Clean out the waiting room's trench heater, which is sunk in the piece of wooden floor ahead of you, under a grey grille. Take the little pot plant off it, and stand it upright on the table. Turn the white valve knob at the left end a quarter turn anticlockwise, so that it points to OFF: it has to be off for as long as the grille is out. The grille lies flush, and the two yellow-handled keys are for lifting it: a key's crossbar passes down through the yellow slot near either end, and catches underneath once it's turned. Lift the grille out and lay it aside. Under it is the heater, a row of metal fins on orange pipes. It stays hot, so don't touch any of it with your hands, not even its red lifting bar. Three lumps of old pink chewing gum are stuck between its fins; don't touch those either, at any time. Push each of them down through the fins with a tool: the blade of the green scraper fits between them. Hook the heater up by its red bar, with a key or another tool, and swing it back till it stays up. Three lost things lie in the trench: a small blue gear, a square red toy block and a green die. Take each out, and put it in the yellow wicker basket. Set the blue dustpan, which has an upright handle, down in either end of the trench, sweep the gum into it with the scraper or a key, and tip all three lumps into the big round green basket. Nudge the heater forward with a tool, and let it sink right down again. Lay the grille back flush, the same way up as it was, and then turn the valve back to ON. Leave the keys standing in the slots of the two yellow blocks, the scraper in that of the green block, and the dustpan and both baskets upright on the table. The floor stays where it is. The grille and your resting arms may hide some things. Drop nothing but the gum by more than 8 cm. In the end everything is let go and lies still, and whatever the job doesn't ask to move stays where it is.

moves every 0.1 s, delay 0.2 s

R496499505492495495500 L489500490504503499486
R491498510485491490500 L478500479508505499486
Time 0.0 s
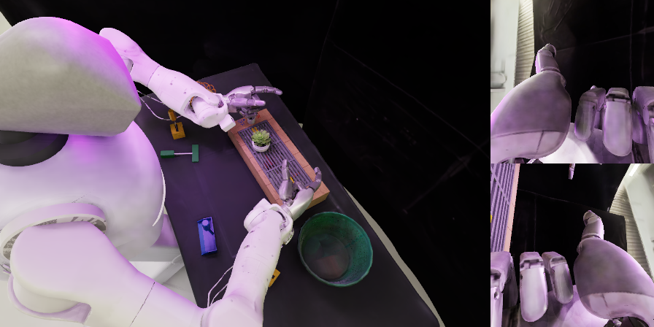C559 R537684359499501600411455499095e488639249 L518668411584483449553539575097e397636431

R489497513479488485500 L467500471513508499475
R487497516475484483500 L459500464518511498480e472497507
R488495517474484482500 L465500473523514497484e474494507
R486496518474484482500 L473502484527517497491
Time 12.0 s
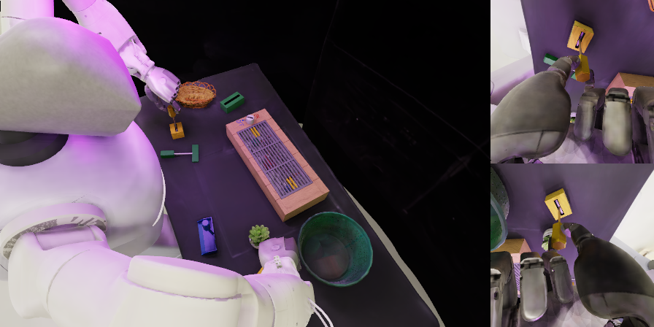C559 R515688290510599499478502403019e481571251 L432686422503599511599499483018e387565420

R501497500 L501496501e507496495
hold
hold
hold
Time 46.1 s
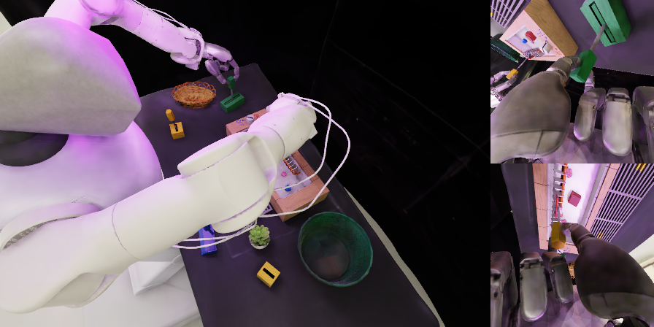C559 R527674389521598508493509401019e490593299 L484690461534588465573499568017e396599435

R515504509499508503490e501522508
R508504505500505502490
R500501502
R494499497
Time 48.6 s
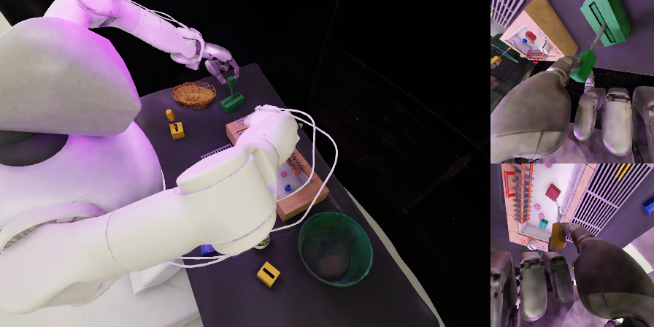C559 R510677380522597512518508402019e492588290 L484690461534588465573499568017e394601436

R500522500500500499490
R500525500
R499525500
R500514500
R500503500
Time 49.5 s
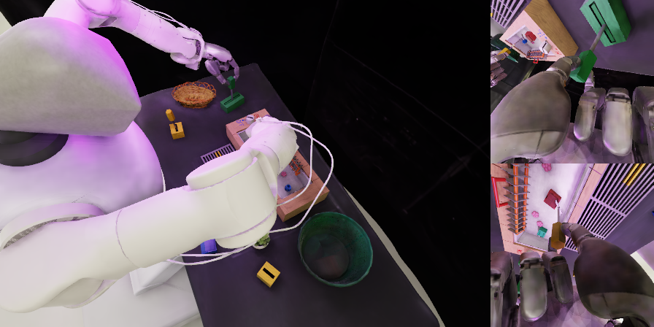C559 R513688381523597512518508402019e493593293 L484690461534588465573499568017e394601436

R506483503
R507483503500501500490
R509484504500504500490
R511486506500507500490
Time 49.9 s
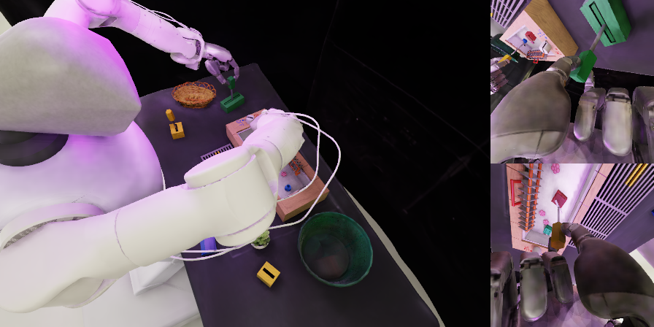C559 R515681383523597512518508402019e492592294 L484690461534588465573499568017e394601436

R513488507501508501490
R514489507501509501490
R515492508500510502490
R517494510500510502490
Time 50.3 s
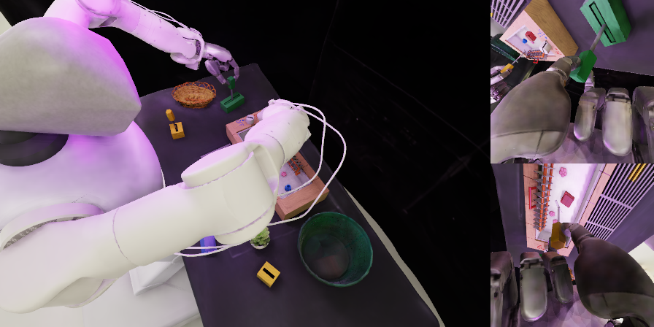C559 R521676385523597510506509401019e492592295 L484690461534588465573499568017e394601436

R518498510500510503490
R518500510499510504490
R516502509499509503490
R514504509499508503490
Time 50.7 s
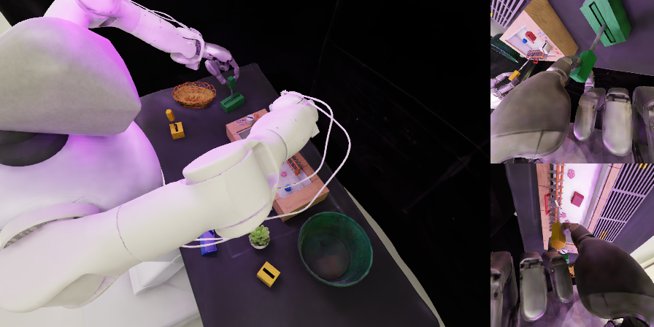C559 R529674390520598506489509401019e491595299 L484690461534588465573499568017e394601436

R508503505499504502490
R501501502
R494500497
R489499493
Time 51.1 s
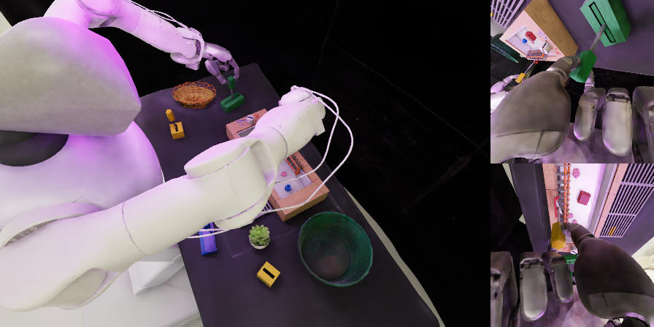C559 R533675392518598504482508402019e491598301 L484690461534588465573499568017e394601436

R488492484e507486475
R487487476e507480467
R490487476
R492489480
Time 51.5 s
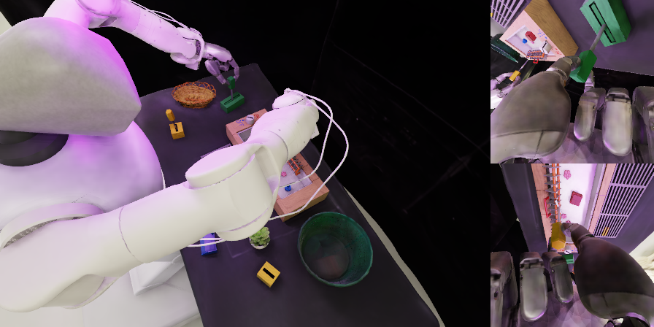C559 R528673387518598504483507402019e492595296 L484690461534588465573499568017e394601436

R497493489
R500498497
hold
hold
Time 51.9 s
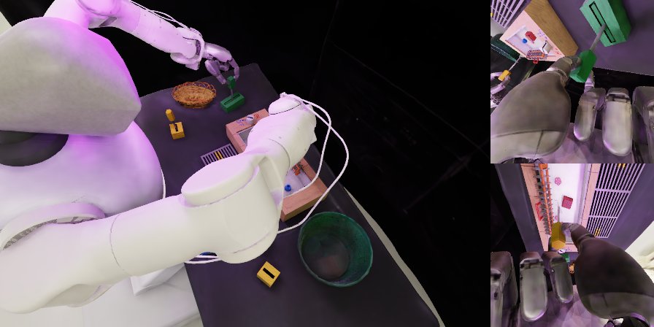C559 R525670380518598504483507402019e493589288 L484690461534588465573499568017e394601436

hold
R486507499500490498490
R470514499500480495490
R466516498501478495490
R466515498501478496490
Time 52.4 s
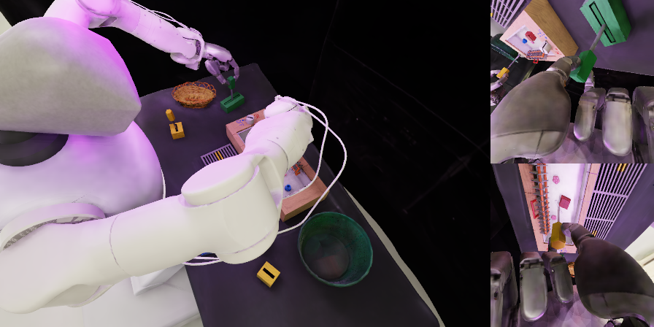C559 R518673380521597507498508400019e493589288 L484690461534588465573499568017e394601436

R481508499500488498490
R495502500
hold
hold
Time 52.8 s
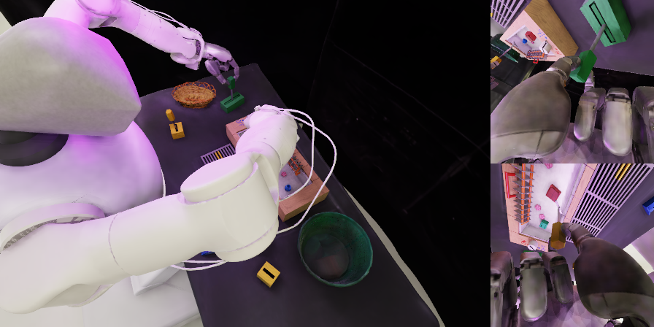C559 R510677380523597512517508402019e493589288 L484690461534588465573499568017e394601436

hold
R500511500
R500522500
R500525500
R500525501
R499514501
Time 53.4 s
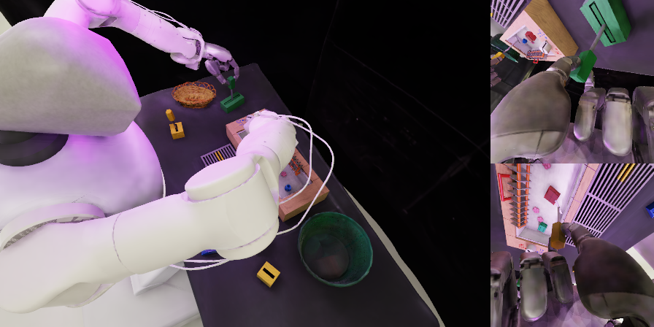C559 R510684379523597512517508402019e493592289 L484690461534588465573499568017e394601436

R499503500
R507499504
R514499508
R509493506
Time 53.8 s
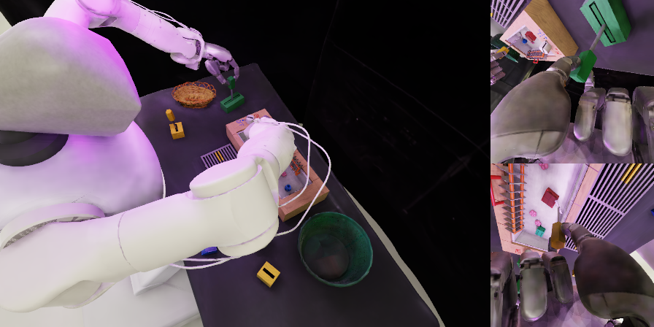C559 R511688380523597512517508402019e494595291 L484690461534588465573499568017e394601436

R504487503
R506484503
R507483503
R509484504500504500490
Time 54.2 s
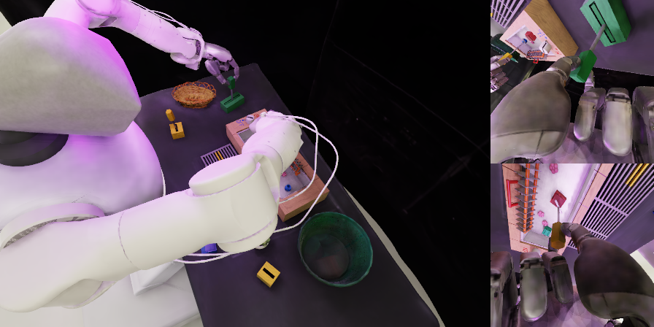C559 R515683382523597512518508402019e493594292 L484690461534588465573499568017e394601436

R511485505500507500490
R512487507501508501490
R513490508501509501490
R516493509500509502490
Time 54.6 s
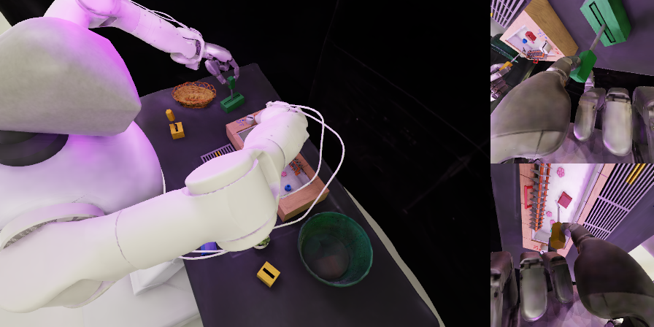C559 R519676385523597511509509401019e493593293 L484690461534588465573499568017e394601436

R517494510500510503490
R517497510500510503490
R518500510500509503490
R516503509499508503490
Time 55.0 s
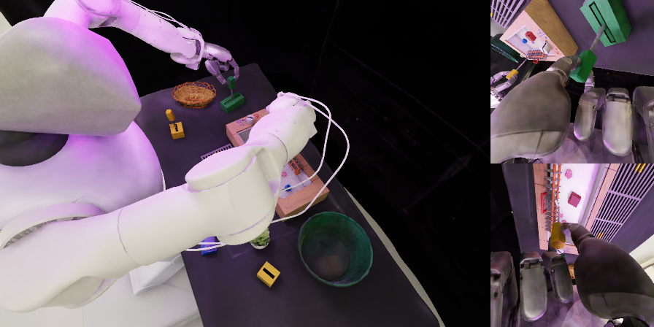C559 R527674389521597508493509401019e492596296 L484690461534588465573499568017e394601436

R515504509499508503490
R507503505499505502490
hold
R494500497
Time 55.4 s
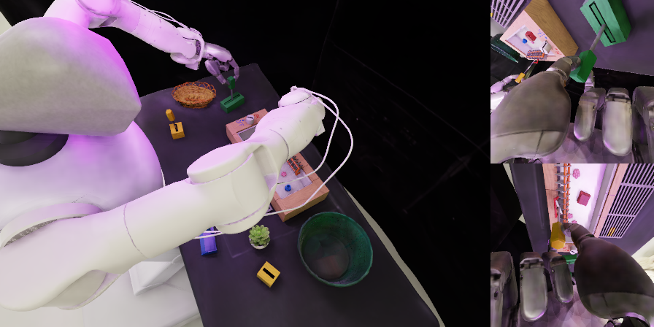C559 R533675392518598504482508402019e491600301 L484690461534588465573499568017e394601436

R489499494
R488492484
R487487475
R490487476
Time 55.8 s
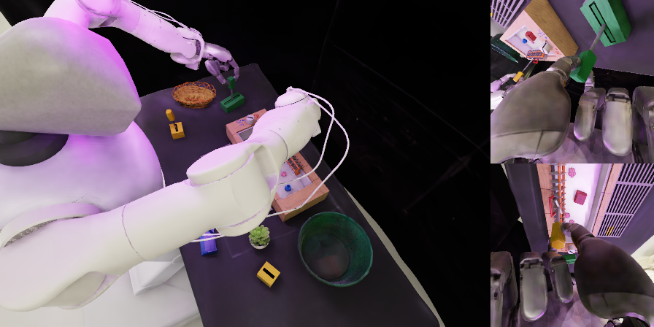C559 R529674388518598504482507402019e492596297 L484690461534588465573499568017e394601436

R492489480
R496494489
R500498498
hold
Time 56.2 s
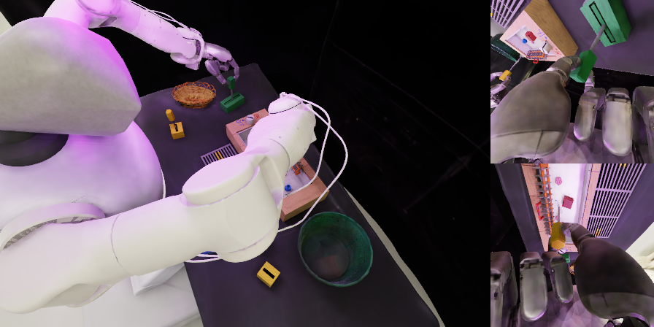C559 R525669380518598504482507402019e493589288 L484690461534588465573499568017e394601436

hold
R499500485 L500500500500501500532
R497500471 L500500500500501500532
R496499455500501501490 L500500499500500500521
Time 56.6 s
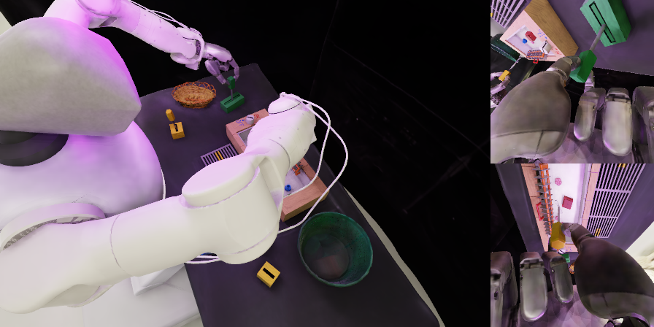C559 R524670378518598504482507402019e493588283 L484690462534587465573499568022e394601436

R494499443500502502490
R495499441
R495499441500502501490
R495499440 L500485501
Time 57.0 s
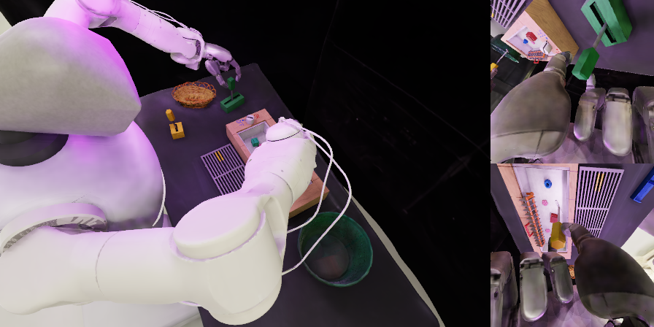C559 R522670355517599503481506402019e492584265 L484690461534587465574499568044e393600436

R494499440500502501490 L500469501
R493500441500502502490 L501463500500500500490
R493502441500502502490 L501462500500500500490
R494508442 L513476483497499502494
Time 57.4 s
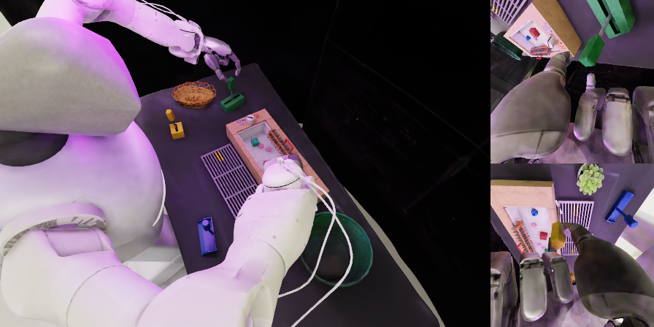C559 R519670328515599502478505403019e484585241 L484680461533588465574499568041e391595435

R494513443500502501490 L524490465493498505500
R493521446500502502490 L530494453492498506500
R493527449500502502490e456592451 L534495448493498507500
R494524461e460581465 L532499445497499506500
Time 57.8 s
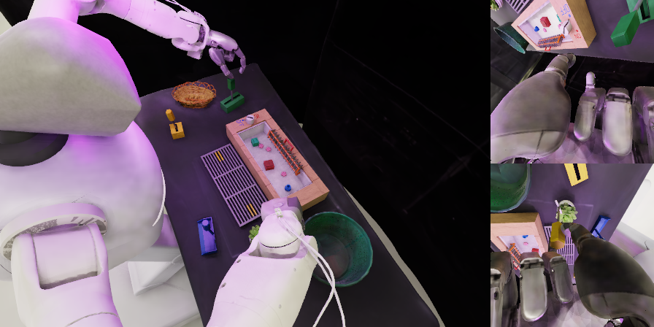C559 R516676302514599500476503403019e472598220 L493673448529586459571509570034e394589433

R495521469502502502490e472533484 L530503443501500504500
R496514480 L526507442506500502500
R497508490 L523510440509501501500
R498503497 L523511440511501501500e541489470
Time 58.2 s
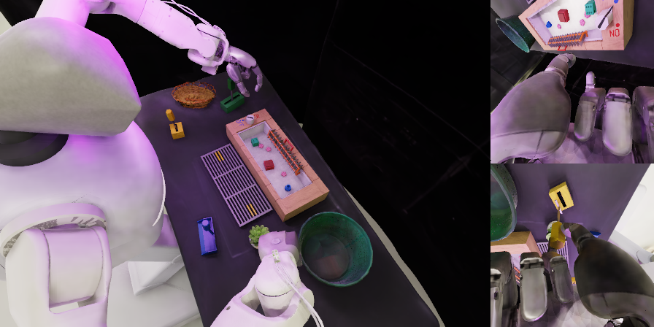C559 R515684290513599501474504403019e461616209 L506674424524589461569512571034e407586426

L522513440512501500500e545490463
L522516440511504500500
L523519441511506501500
L524524445510508501500
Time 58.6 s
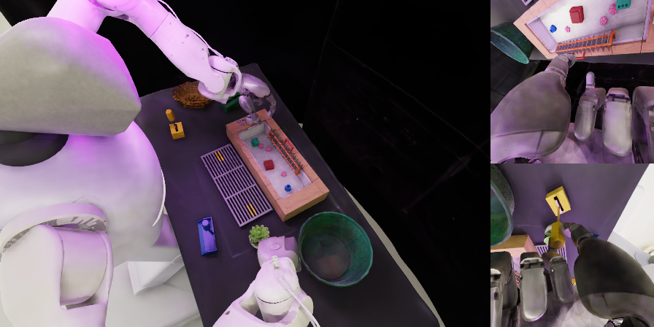C559 R515684289512599500474503403019e460615209 L516679398524594476571501570034e424584412

L525528446508510502500e537519454
L525532448507512502500e533527456
L525535449507515502500
L520530460505512502500
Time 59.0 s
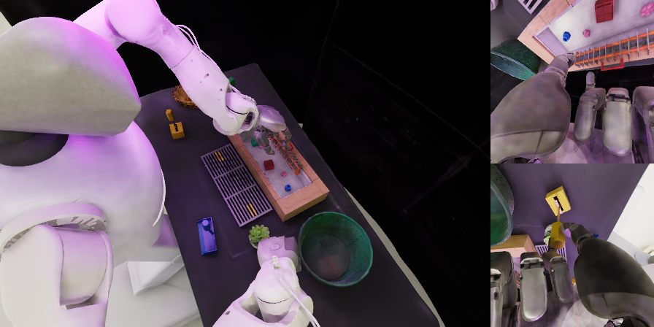C559 R515684289512599500474503403019e460615209 L527690375519597486580493559034e439592395

L516523468504509502500
L508512483502505501500
L500504495
hold
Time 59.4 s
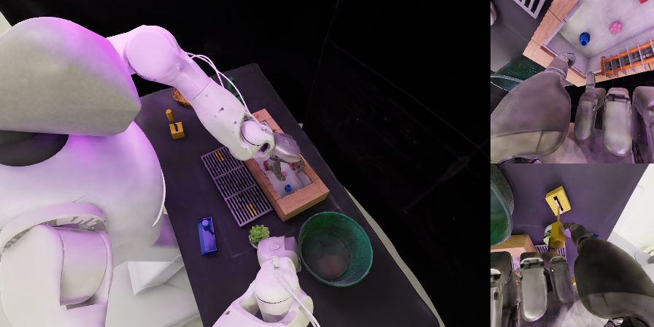C559 R515684289512599500474503403019e460615209 L534700361515598489588492547034e446602385

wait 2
R500505500500499500490
R500511500500498499490
R501516500500498499490
R500518500500498500490
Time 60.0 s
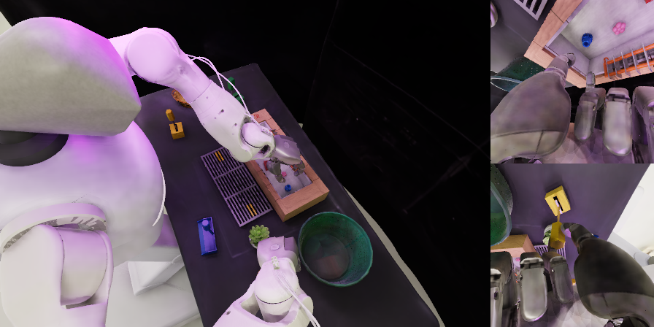C559 R514687289512599501476504403019e461615209 L534700361515598489588492547034e446603385

R500517499
R501515499
R500508500
R500502500
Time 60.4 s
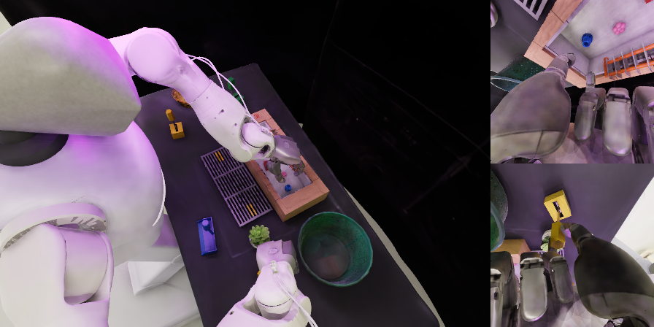C559 R514694289512599501478504403019e464614211 L534700361515598489588492547034e446603385

hold
hold
Le497508512
Le494516524
L500501502e492521526
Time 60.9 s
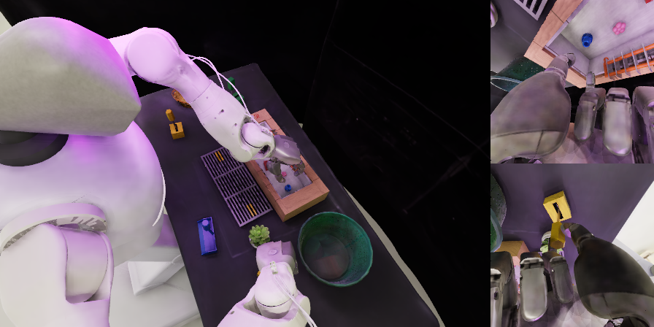C559 R514694289512599501478504403019e464613211 L535700361516598489588491546034e445605387

Le491523524
L499501502e490525521
L499501502e490526518
Le489528515
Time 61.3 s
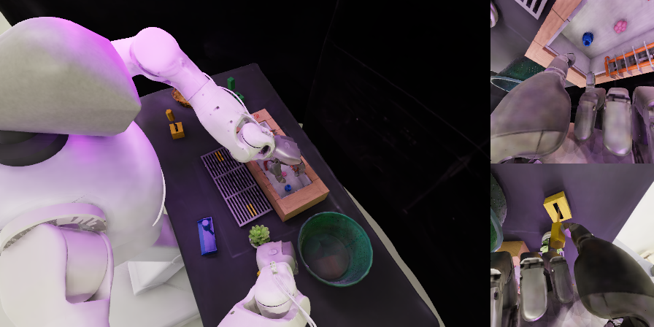C559 R514694289512599501478504403019e464613211 L535700361516598489588491546034e442615397

Le491523510
hold
hold
hold
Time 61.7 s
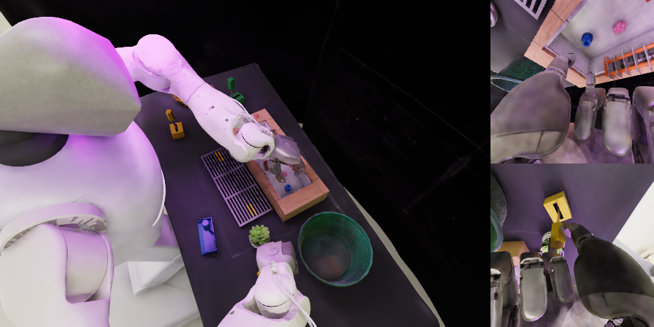C559 R514694289512599501478504403019e464613211 L534700361515598489588491547034e439623401

hold
L500507494503499502500
L501514489506497503500
L502522492503499501500
L505525500
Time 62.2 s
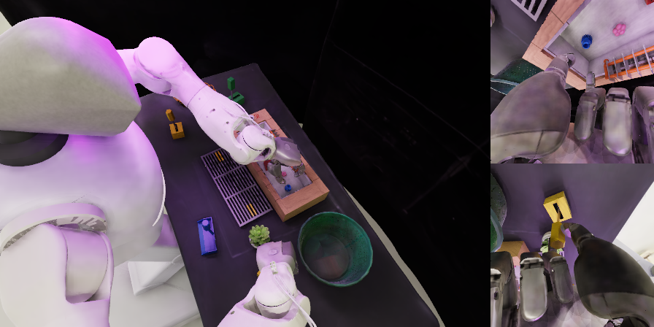C559 R514695289512599501478504403019e464613211 L534704359512599493587492549034e440624398

L501528503
L501524502
L501517501
L501511499
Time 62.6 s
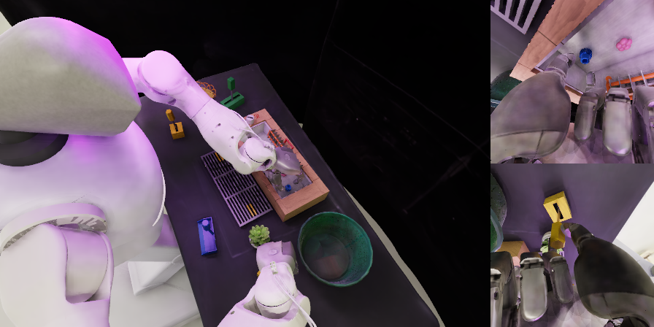C559 R514695289512599501478504403019e464613211 L536714361513599494587491548033e443627391

L501505500500500500468
L500501499500500500468
L500500500500500500489
L500500500500500500489
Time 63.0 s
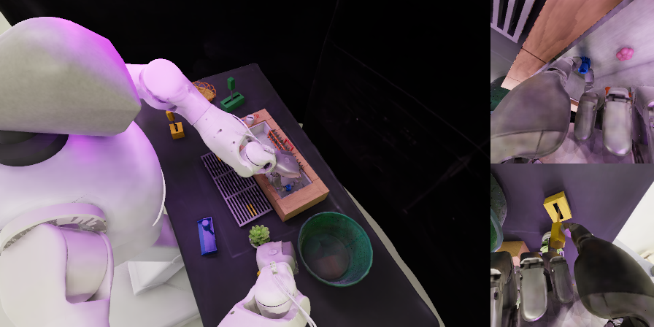C559 R514695289512599501478504403019e464613211 L536717360513599494587491548014e442629390

L500500500500500500489
L499489498
L498478497
L499469497
L498465496
L498467497
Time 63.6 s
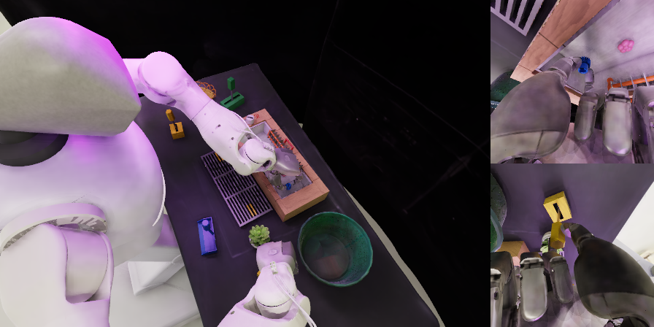C559 R514695289512599501478504403019e464613211 L535709359513599494587491548014e443624392

L498470498
L500483499
L501496499
hold
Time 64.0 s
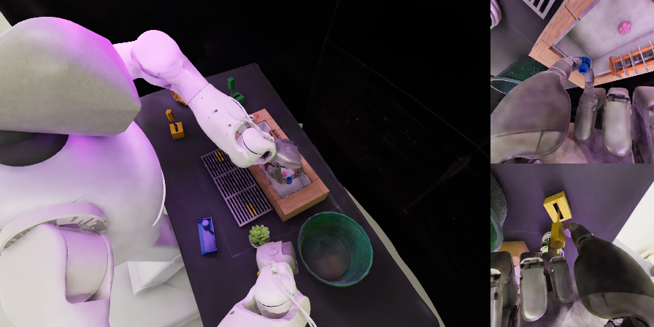C559 R514695289512599501478504403019e464613211 L534697358513599494587491548014e443614395

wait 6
R500500500500500500531 L490498511500499500490
R500500500500500500531 L480497522500498500490
R500500500500500500522 L472494536501497500490
L463493544500496500490
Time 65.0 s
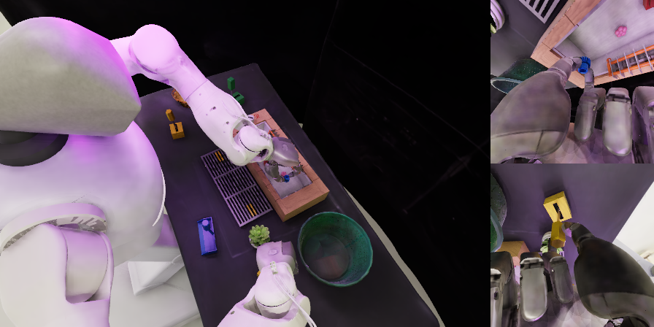C559 R514695289512599501478504403042e464613211 L530697362513599494586491550014e441608399

L461492547500496499490
L461492547500496500490e476469524
R487493504500504500500 L461492547500496500490e475470520
R475485508500508501500 L461492546501496499490
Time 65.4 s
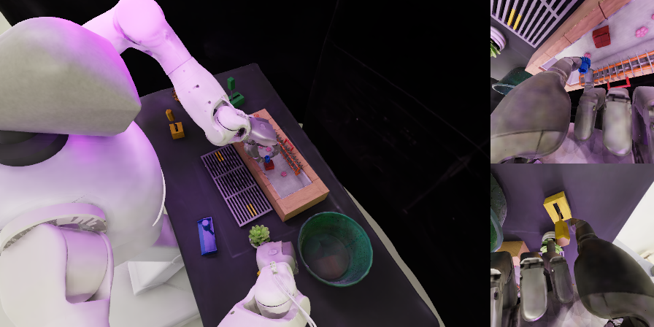C559 R514695289512599501478504403044e464614211 L512695382513599495584492554014e432596410

R469480524500494507500 L461492546500496500490
R466477539500478512500 L461493546500496500490
R459482542500476512500 L460495546500493499490e474478509
R454489540500478511500 L460496545500491499490e478478504
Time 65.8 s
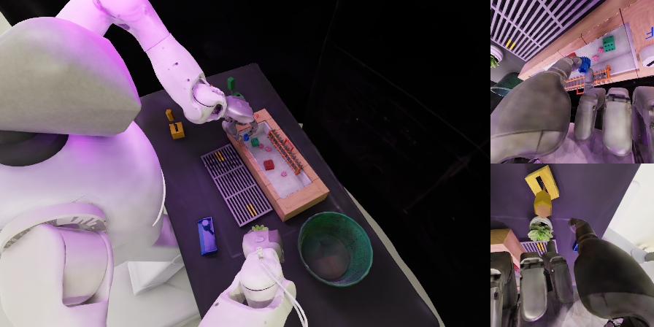C559 R501686300502600501488502401044e466612213 L494692402513599497580491559014e419586419

R448497534500482510500 L461498545500488500490
R445502529499486507500 L460501545500485500490
R454504522499490506500e522484529 L460503545500483500490e482492505
R464503517500493505500e518486527 L460505545500481500490e487493502
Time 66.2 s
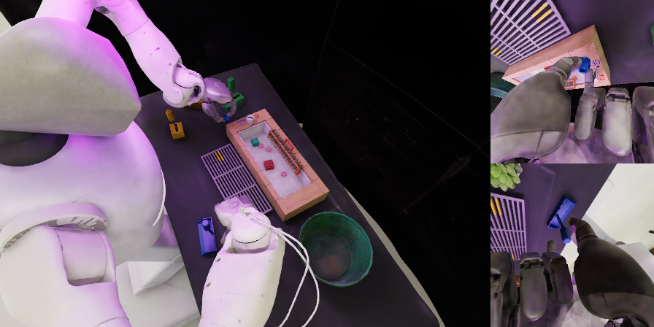C559 R479684315487599500515502401044e480603225 L476692422514599499568491573014e408580423

R482501509500496502500 L461505544500480500490
R496500501 L460506544500479500490
L460506544500480499490e486500506
L460506544500480499490e489500504
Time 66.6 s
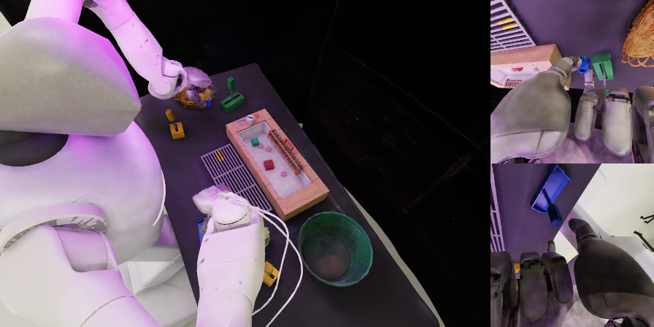C559 R470685320483599499521502402044e485599233 L458694443514599503542491590014e400579426

Re501492505 L461505544500480500490
Re502490506 L461506544500480500490
L468506535500484500490
L476504526500488500490e499502501
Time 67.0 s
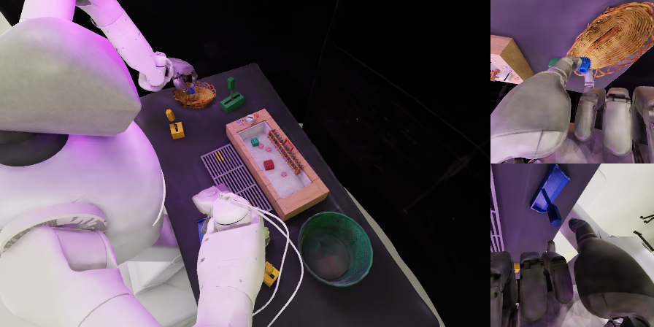C559 R470685319483599499521502402044e485597233 L440697463513599508512491599014e394580429

L488502513500493500490e506499498
L499500502
hold
hold
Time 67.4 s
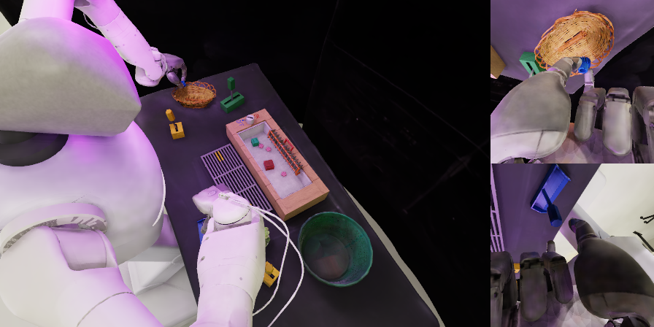C559 R470685319483599499521502402044e485597233 L434698469511599509501491600013e393582431

hold
R515498498499510498500 L500515500
R530496497498521497500 L500529500
R542494495497529496500 L498531499
R550493492497534495500 L499528499
R549494487497535494500 L500515499499501500520e513511500
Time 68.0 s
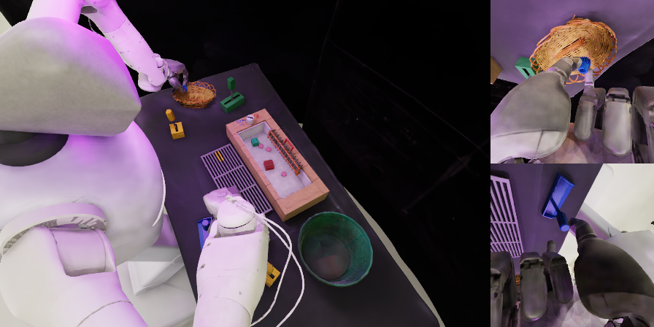C559 R481683318487599500493499400044e480599227 L434707469512599509501490600013e396588432

R545495483497535494500 L499504499499501500520e511500497
R539498475497535495500 L501500501501501500513
R535501468497535495500
R530503462497536495500
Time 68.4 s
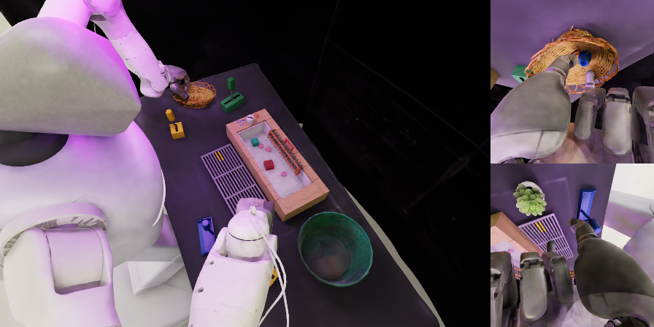C559 R502682310496600500441497419044e470607216 L434711469512599509502491600028e399592432

R526504457497536495500
R520504463498529495500
R516503469498524496500
R508502483499513499500 Le506498498
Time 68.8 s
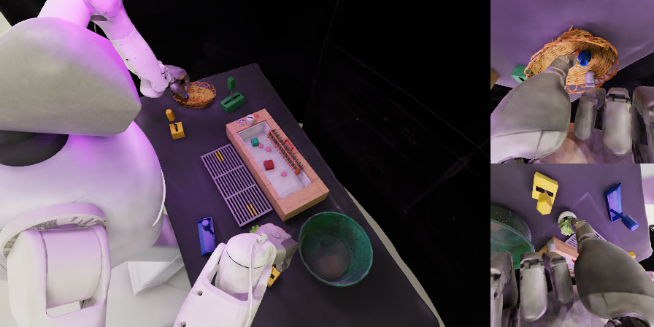C559 R514683293504600495409501458044e457620208 L434711469512599509502491600028e400592432

R501501497 Le506498498
hold
hold
hold
